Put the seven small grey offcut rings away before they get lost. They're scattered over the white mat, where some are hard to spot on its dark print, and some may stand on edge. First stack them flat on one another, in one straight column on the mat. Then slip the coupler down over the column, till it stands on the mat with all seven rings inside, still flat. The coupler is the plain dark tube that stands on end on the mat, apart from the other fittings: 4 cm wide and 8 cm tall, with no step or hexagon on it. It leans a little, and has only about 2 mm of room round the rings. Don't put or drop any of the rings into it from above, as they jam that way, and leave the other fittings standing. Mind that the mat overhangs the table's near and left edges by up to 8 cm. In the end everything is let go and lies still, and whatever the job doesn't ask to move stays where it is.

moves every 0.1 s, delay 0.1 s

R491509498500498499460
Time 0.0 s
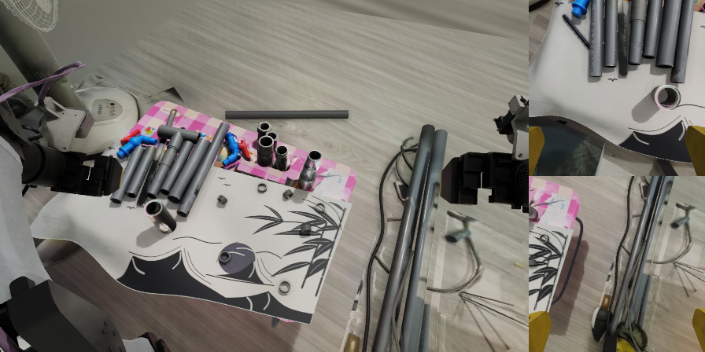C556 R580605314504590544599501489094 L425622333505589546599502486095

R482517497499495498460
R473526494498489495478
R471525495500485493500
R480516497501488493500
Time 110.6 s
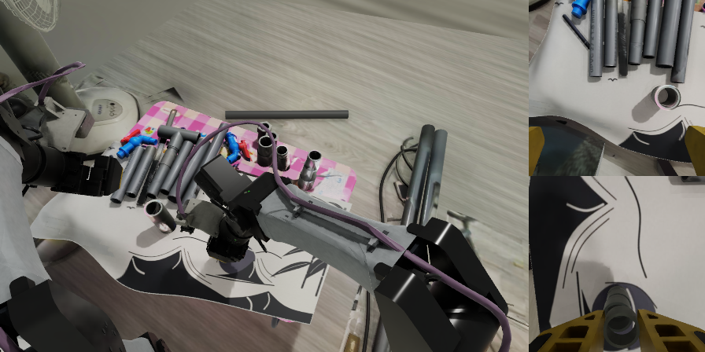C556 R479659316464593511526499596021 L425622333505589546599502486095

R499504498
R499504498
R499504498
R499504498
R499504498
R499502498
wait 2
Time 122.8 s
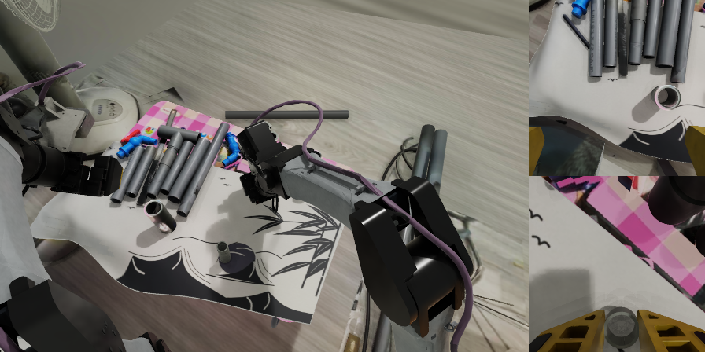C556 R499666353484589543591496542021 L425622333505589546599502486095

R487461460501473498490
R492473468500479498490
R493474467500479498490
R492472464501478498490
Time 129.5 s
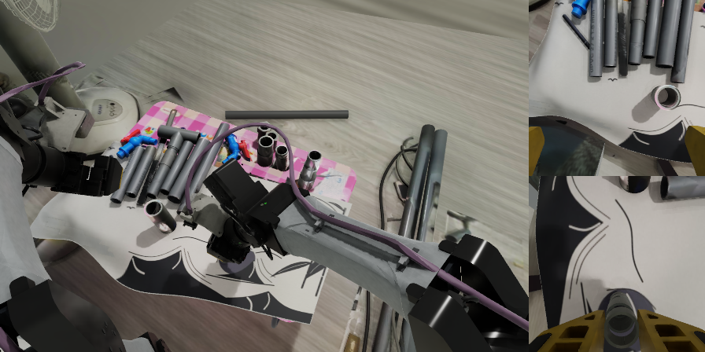C556 R479655315455588518536499593021 L425622333505589546599502486095

R499504500
hold
hold
hold
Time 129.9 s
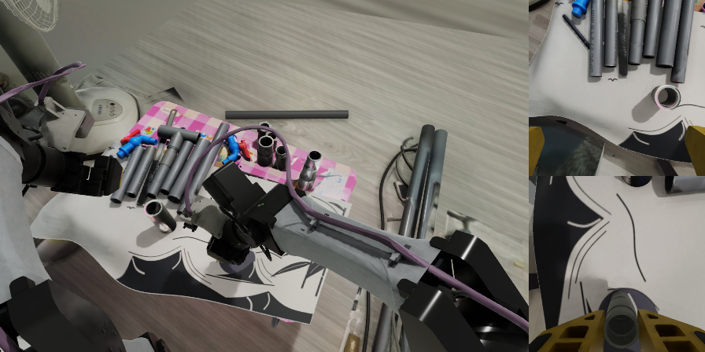C556 R479657315456588517535500594021 L425622333505589546599502486095

R500499501500500501518
R500499500500500501518
R500499501500500501513
hold
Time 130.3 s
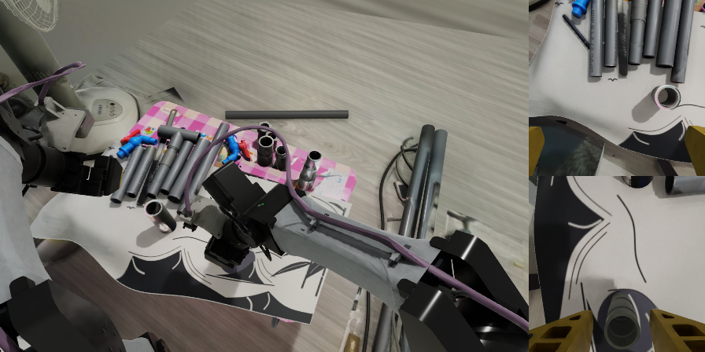C556 R478657315455588517535500594038 L425622333505589546599502486095

hold
hold
R501487502501501499523 L496480507506500503500
R502475504501502499523 L492460514511500507500
R492459517504504499513 L489438519517500510500
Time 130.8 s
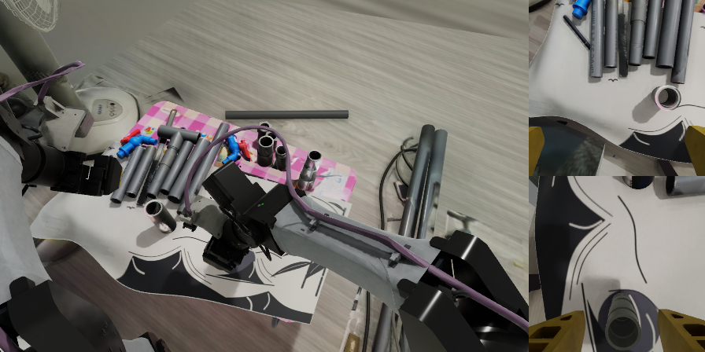C556 R478656315455588516535500594054 L424620334504588548599503487095

R483447530507506500500 L488428520520500512500
R476455535507507500500 L492436513517500510500
R476475530504507499500 L495446509514500509500
R479492524500506497500 L497453506512500507500
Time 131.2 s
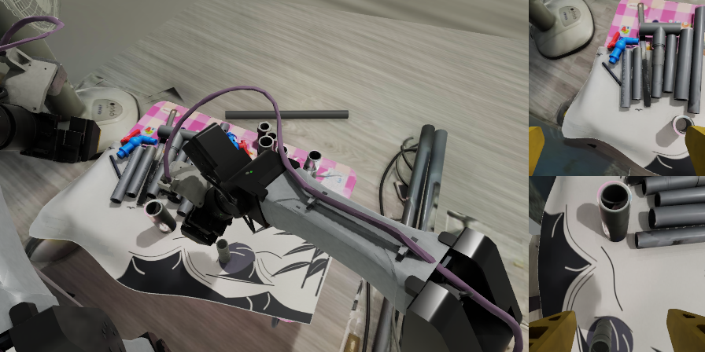C556 R470640325451584525537494593060 L421599340493576564598519489095

R487500516498506496500 L498467504509500505500
R484496519500506498500 L499469502508500505500
R479492521501506500500 L499470502508500505500
R471489527502506501500 L499462502510500506500
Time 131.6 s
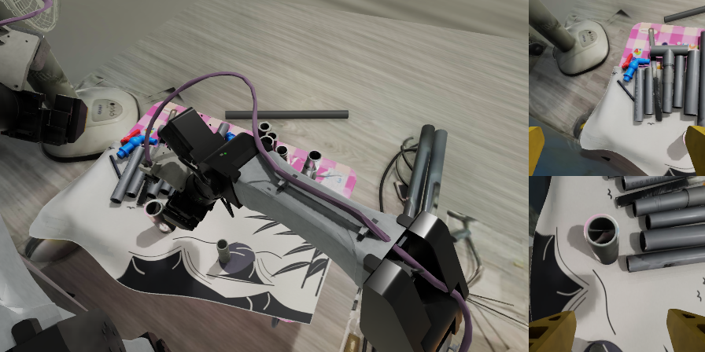C556 R462640331452584526539494592060 L420588341488569571596526491095

R480493520501505500500 L499470501508500505500
R480502516501505500500 L500474501507500504500
R481509513500505500500 L500479500506500504500
R480508513501505500500 L500481500505500503500
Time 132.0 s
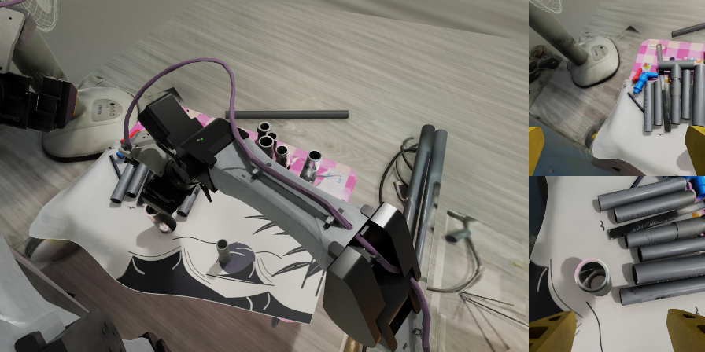C556 R453638337450582528541494591060 L420579341485563577595531493095

R483513507500504500500 L500486501504500503500
R488514502499503501500 L499491501503500502500
R491511501499503501500 L499495501
R490511501500502502500 L499495501
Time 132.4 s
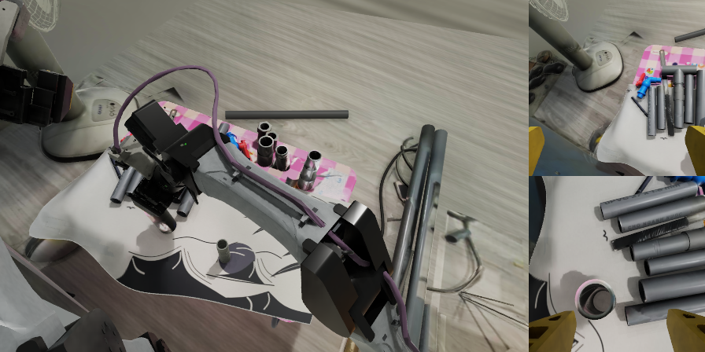C556 R447643338450582528541495591060 L420576341484560578594533494095

R491514500 L499495501
R492515499 L499495501
R494513500 L500495501
R495511500499502501500 L500495501
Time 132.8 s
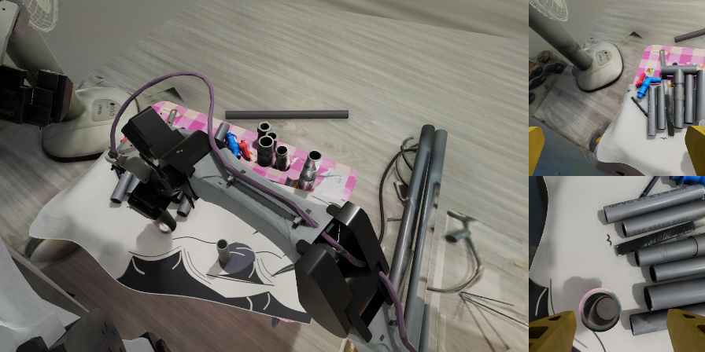C556 R445645338449581527541495591060 L420576341484560578594533494095

R495511501 L500495501
R495511500498502501500 L499495501
R495511499 L499495501
R495512498 L499495501
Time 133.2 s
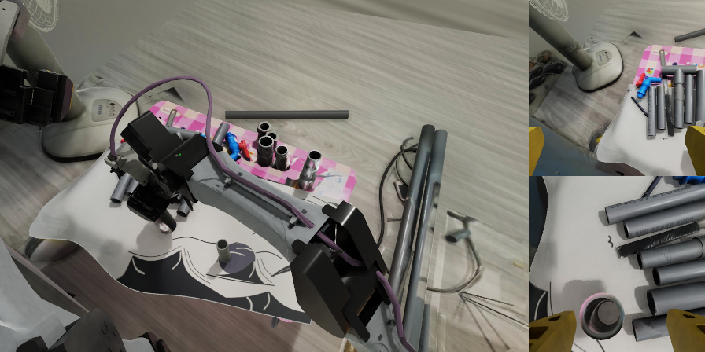C556 R444647338448581527541496591060 L420576341484560578594533494095

R496510499 L500495501
R496508499 L499495501
R498507500 L499495501
R498506500 L499495501
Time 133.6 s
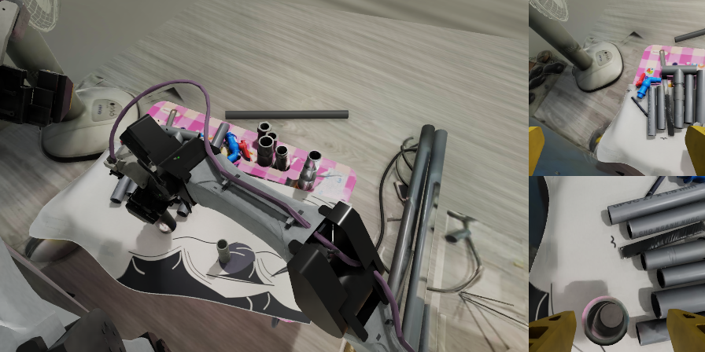C556 R443648337448581527541496591060 L420576341484560578594533494095

R498505500 L500495501
R498505500 L500495501
R499505500 L500495501
R499505500 L499495501
R499505500 L499495501
R499506500 L499495501
R498505500 L499496501
R499506500 L499496501
R499505500 L499496501
R499504500 L499496501
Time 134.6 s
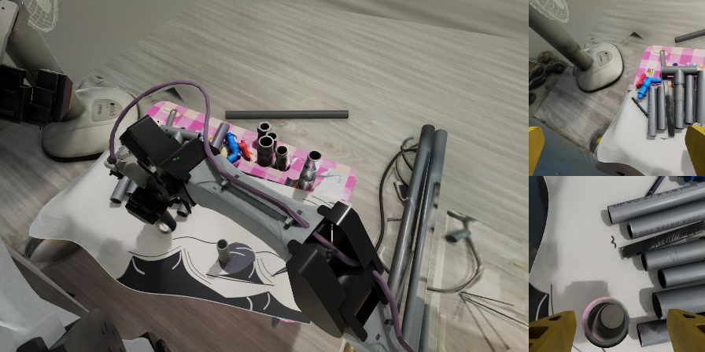C556 R443649337448581527542497591060 L420576341484560578594533494095

R499504500 L500496501
R499504500 L500497501
R499504500 L499497501
R500503500 L499497501
R500502500 L499498501
L500498501
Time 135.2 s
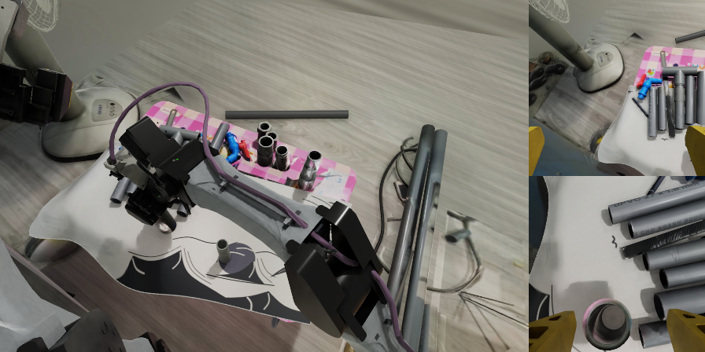C556 R443649337448581527542497591060 L420576341484560579594533494095

L500497501
L500498501
L500498501
L500498501
L500498501
R500507499501499501500 L500498501
R500514497502499502500 L500498500
R499516495502499502500
R497505496504498504500
R492486502506498507500
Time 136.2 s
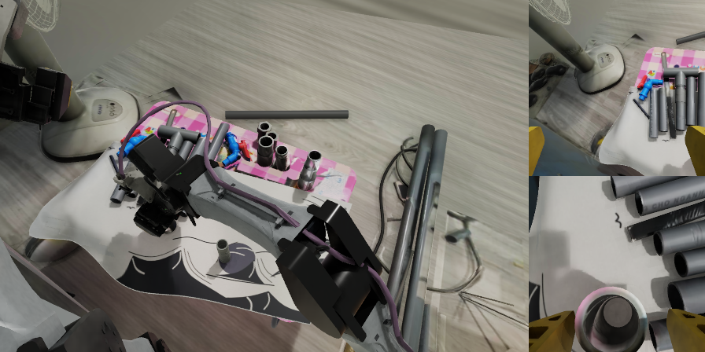C556 R444660335451584524542499591060 L420575341484559579594534494095

R492482503507499508500
R493479503507499507500
R495479502506499506500
R495476502506499506500
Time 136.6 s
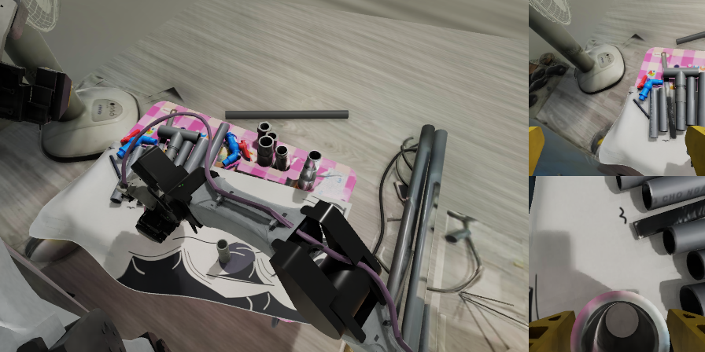C556 R443665334449582525541498591060 L420575341484559579594534494095

R496475503506499506500
R498477503505499505500
R498476503505499505500
R497474503505499505500
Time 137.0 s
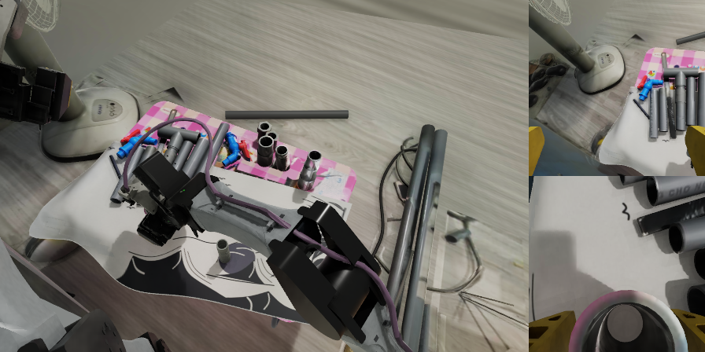C556 R443667334448582526541498591060 L420575341483559579594534494095

R498475503505499505500
R498474503504499504500
R498473503504499504500
R497471503504499504500
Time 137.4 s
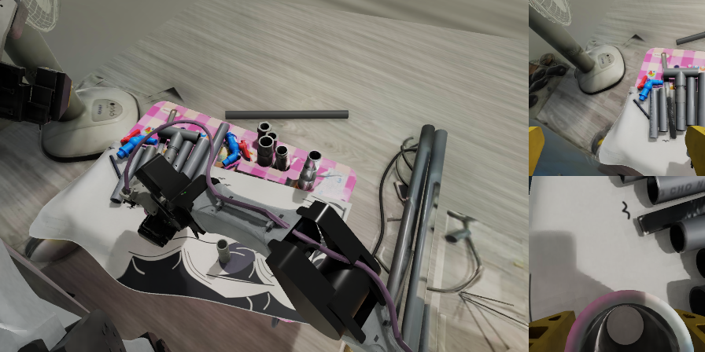C556 R443668334448581526541498591060 L420575341483559579594534494095

R498471503504499504500
R497471503504499504500
R498471503504499504500
R497471503504499504500
R498471503504499504500
R498471503504499504500
R497471503504499504500
R497471503504499504500
R497471503504499504500
R497471503504499504500
R498471503504499504500
R498472503504499504500
R498477502503500504500
R499485502502500502500
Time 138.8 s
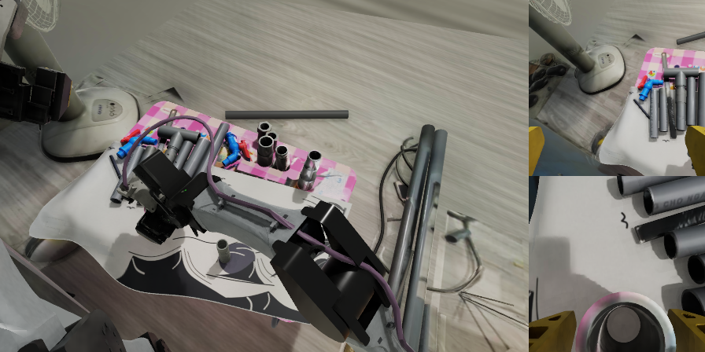C556 R443664334446580527541497591060 L420575341483559579594534495095

R499490501
R499491501
R499491501
R499491501
R499491502
R499491502
R499491501
R499491501
R499491501
R499491501
R499491501
R499491501
R499491501
R499492501
R499494501
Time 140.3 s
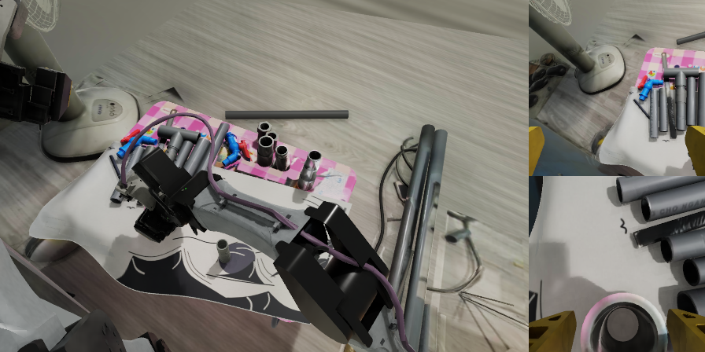C556 R443662334445579528541496591060 L420575341483559579594534495095

R500498501
hold
R501502500
R501502500
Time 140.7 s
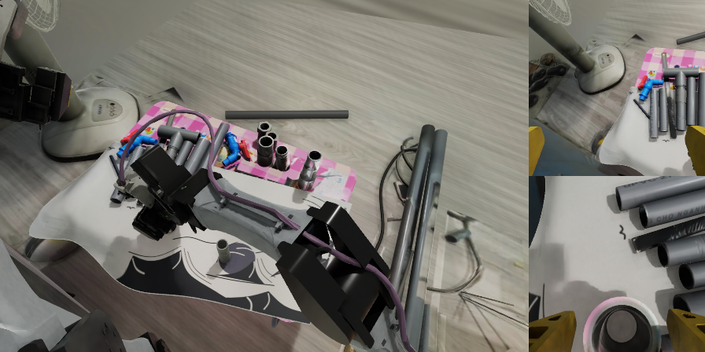C556 R442660335444578528541496591060 L420575341483559579594534495095

R501502500
R501502500
R501502500
hold
R501502500
R501502500
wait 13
R501502500500500500472
R500501500500500500472
R500501500500500500484
R500500501501500501494
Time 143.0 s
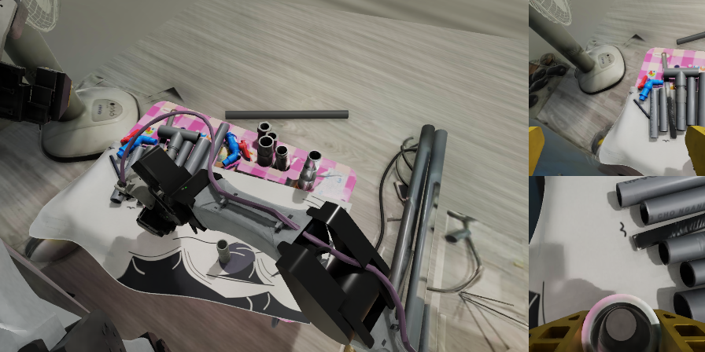C556 R443661334445578528541496591039 L420575341483559579594534495095

R499499501501500501494
R499499501500500501494
R501486501501501500504
R502473502502502500500
